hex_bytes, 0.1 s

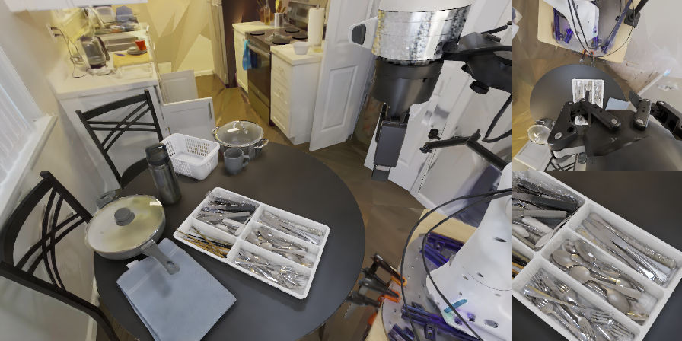R 201 257 324, 8 100 -3, -43 1 -90, 88. Camera 793, -2 64 77, 100 2 0

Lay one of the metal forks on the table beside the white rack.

7AB7FE87A8028017F3000
